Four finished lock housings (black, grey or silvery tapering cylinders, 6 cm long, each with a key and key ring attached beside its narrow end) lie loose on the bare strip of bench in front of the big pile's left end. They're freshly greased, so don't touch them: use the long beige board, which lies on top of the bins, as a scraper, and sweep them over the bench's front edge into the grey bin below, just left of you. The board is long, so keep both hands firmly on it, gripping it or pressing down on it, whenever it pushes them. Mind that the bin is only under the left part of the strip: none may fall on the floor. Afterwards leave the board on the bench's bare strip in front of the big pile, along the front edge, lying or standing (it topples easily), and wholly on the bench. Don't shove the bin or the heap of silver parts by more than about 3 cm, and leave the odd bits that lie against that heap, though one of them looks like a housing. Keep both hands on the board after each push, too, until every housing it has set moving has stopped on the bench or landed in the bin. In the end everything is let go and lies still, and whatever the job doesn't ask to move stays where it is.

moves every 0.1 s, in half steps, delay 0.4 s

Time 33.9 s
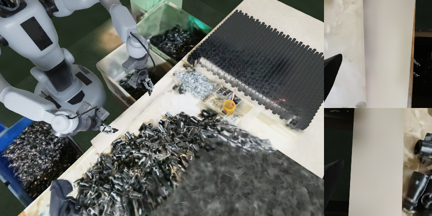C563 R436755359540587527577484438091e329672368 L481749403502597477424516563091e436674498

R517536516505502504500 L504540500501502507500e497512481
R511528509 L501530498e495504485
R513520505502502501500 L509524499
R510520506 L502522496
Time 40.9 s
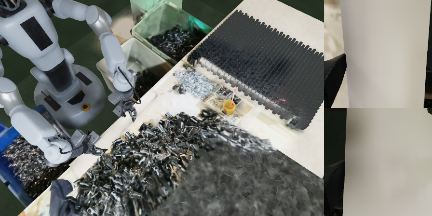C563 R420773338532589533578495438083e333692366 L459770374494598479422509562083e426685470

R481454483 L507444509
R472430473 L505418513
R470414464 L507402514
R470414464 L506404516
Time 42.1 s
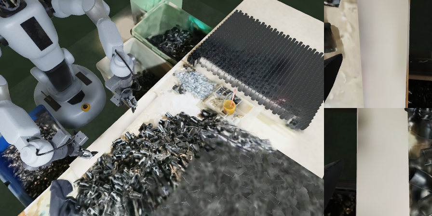C563 R414753331534589531577493437091e329680365 L460748378494598479422509562090e426673475

Re493506495
Re493506495
Re493506495
Re493506495
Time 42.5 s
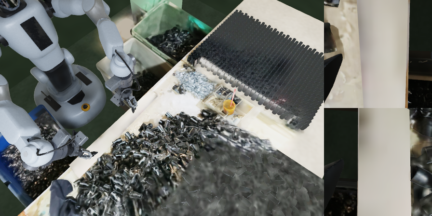C563 R413753331533589531577493437091e330680366 L460749378494598479422509562090e426673474

Re493506495
Re493506495
Re493506495
Re493506495
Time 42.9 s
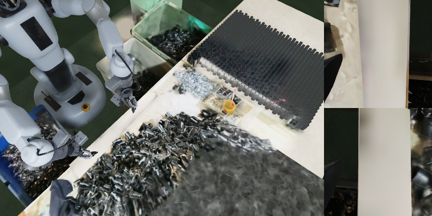C563 R413753331533589532577493437091e330680366 L460749378494598479422509562090e426673474

Re493506495
Re493506495
Re493506495
Re493506495
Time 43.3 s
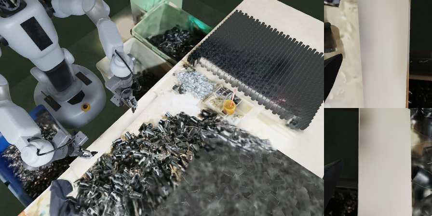C563 R413753331533589532577493437091e330680366 L460749378494598479422509562090e426673474

Re493506495
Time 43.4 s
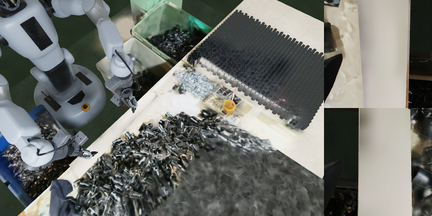C563 R413753331533589532577494437091e330680366 L460749378494598479422509562090e426673474

done
